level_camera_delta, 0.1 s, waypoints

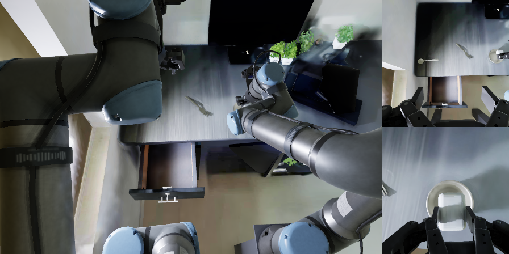R 243 856 600, -2 95 30, 98 -3 17, 44. L -91 441 408, -1 91 42, 100 0 3, 87. Camera 1146, -1 87 49, 100 1 0

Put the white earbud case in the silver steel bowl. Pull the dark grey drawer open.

R500553507500500500460 L500499501500500500500
